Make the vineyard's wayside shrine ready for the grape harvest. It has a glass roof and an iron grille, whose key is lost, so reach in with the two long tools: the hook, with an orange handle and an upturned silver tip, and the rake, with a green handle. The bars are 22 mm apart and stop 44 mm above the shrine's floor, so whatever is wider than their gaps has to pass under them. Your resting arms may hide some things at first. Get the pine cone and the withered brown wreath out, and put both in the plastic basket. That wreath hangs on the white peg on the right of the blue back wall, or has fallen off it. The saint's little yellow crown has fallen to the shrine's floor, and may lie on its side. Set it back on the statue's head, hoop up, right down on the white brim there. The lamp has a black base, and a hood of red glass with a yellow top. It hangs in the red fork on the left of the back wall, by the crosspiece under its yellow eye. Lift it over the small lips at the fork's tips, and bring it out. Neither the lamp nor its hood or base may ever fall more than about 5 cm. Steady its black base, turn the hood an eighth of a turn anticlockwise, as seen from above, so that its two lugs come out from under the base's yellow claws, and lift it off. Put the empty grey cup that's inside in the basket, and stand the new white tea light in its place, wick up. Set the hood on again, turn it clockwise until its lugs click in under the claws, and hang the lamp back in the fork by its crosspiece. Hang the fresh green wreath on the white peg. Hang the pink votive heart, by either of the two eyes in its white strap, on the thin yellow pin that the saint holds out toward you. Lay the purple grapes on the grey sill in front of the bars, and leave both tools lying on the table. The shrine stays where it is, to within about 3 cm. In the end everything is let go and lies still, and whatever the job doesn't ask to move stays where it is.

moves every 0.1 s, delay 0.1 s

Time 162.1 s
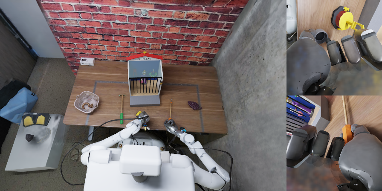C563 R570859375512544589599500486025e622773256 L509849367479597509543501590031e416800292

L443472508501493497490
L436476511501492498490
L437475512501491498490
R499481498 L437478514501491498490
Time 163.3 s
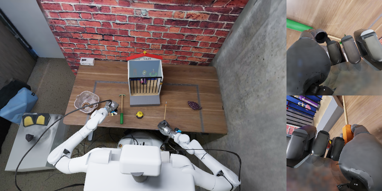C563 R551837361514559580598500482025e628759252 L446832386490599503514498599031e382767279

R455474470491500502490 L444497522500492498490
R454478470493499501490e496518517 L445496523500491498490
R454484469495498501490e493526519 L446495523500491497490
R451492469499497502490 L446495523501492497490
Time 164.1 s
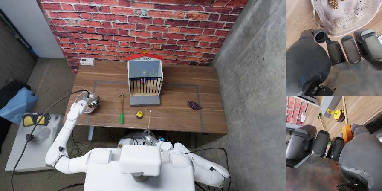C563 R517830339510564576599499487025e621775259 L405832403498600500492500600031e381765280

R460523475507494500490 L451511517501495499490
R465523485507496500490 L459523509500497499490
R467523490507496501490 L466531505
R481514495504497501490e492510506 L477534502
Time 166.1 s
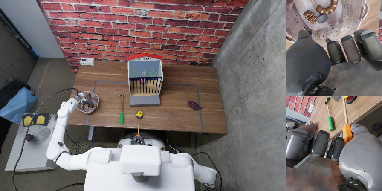C563 R499841332503553584600500496025e612787259 L388837409505600501485500599045e381764286

L548493496507497471496
L550498496507497470500
L550500496507496470500
Re502499509 L550500496507496470500
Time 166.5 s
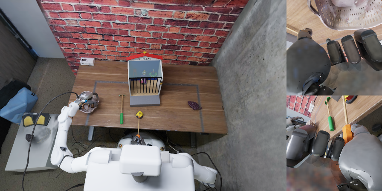C563 R498841332503553584600500496025e612787259 L409830408545589511481497598044e386774281

Re502499509 L551501496507497469495
L552502497507497469495
L552501498507496469500
L553500498507497469500
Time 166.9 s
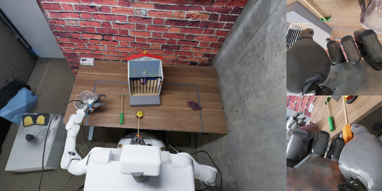C563 R498841331503553584600500496025e613787261 L429828406577560520476498597039e395787277

L533502499504498481500
L512504500501499493500
L499499502e497498502
L498499501e496497502
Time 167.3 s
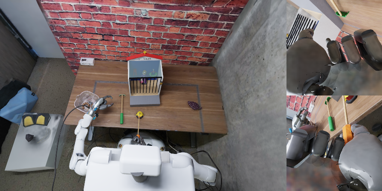C563 R498841331503553584600500496025e613787261 L440828405588541525473500596039e404795277

hold
hold
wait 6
R502500501
R503499501
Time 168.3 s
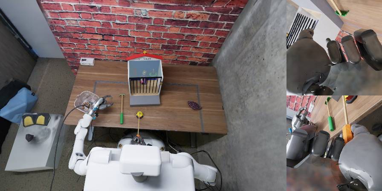C563 R499841331503554584600500496025e613787261 L440828405588541525473500596039e403794277

R503498502
R503497503
R502497506
R501496508
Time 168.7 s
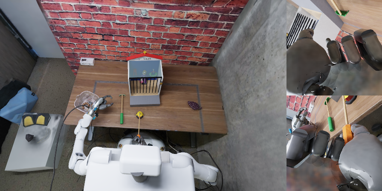C563 R500841332503554584600500496025e614786262 L440828405588541525473500596039e403794277

R500494511
R499492512
R499491514
R498491514
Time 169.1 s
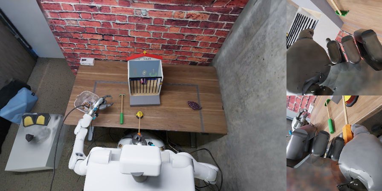C563 R500839335503554584600500496025e614786264 L440828405588541525473500596039e403794277

R499490511
R499488508
R499486505
R499485504
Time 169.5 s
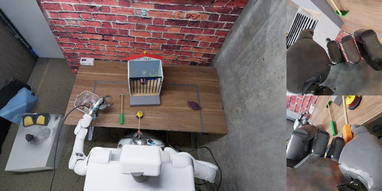C563 R500837338503554584600500497025e614787266 L440828405588541525473500596039e403794277

R499482502
R499480502
R499486503e499501507
R499493503e500501506
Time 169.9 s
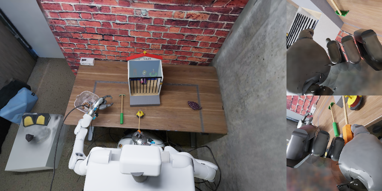C563 R500831338503554584600500497025e613787267 L440828405588541525473500596039e403794277

R500498502
hold
hold
hold
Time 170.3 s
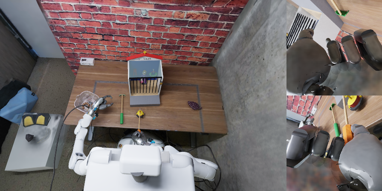C563 R500829339503554584600500496025e613787268 L440828405588541525473500596039e403794277

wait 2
R498488503
R496477505501499499490
R491477519505496500490
R489485530509494501490
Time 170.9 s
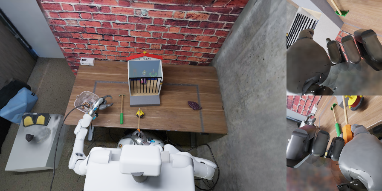C563 R499825339502553585600499498025e612789271 L440828405588541525473500596039e403794277

R491498537508496500490
R491506536506497500490
R492506534504499500490
R495503532
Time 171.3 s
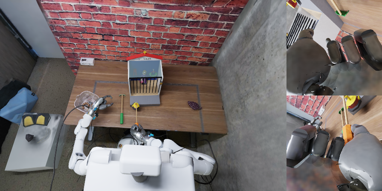C563 R496824353497545589600500504025e611790278 L440828405588541525473500596039e403794277

R495501531
R497500533
R498499530e495500519
R499499525e497499517
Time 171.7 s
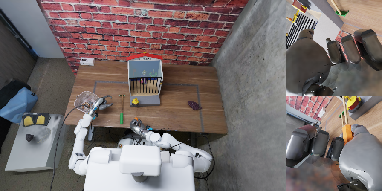C563 R494825364497544590600499504025e608792284 L440828405588541525473500596039e403794277

R498499519
R497500515
R498500514
R499500515
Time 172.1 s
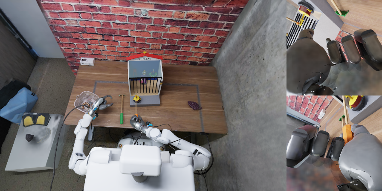C563 R494825371497544590600499504025e607791289 L440828405588541525473500596039e403794277

R499500510
R500499505
hold
hold
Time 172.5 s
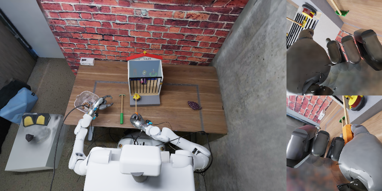C563 R494825374497544590600499503025e606792291 L440828405588541525473500596039e403794277

hold
hold
hold
hold
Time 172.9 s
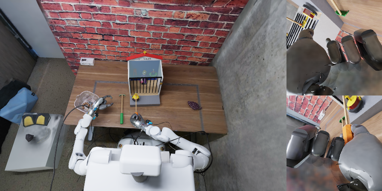C563 R494825374497544590600499503025e606792291 L440828405588541525473500596039e403794277

hold
hold
hold
hold
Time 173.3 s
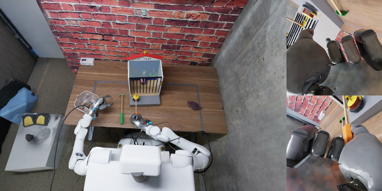C563 R494825374497544590600499503025e606792291 L440828405588541525473500596039e403794277

hold
hold
hold
hold
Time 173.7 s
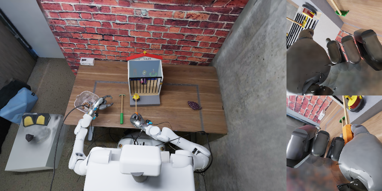C563 R494825374497544590600499503025e606792291 L440828405588541525473500596039e403794277

R499502501
R498504502
R498505503501499501490
R497505502
R499505504
